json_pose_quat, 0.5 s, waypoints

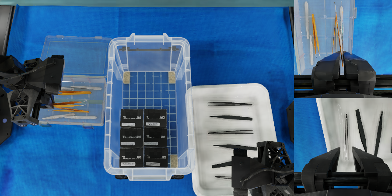R -141 -237 74, 0 21 -98, 100 -8 -1, 22. L 27 243 91, -14 -31 -94, -99 -1 15, 3. Camera -163 -2 766, 30 2 -95, 2 -100 -1
{"right": {"position": [-0.141, -0.237, 0.074], "rotation": [0.078, -0.730, -0.675, -0.073], "gripper": 0.022}, "left": {"position": [0.027, 0.243, 0.091], "rotation": [0.164, 0.707, -0.685, 0.061], "gripper": 0.003}}

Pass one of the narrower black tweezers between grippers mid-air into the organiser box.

{"right": {"position": [-0.137, -0.249, 0.018], "rotation": [0.072, -0.726, -0.680, -0.075]}, "left": {"position": [0.022, 0.248, 0.051], "rotation": [0.162, 0.700, -0.694, 0.049], "gripper": 0.000}}
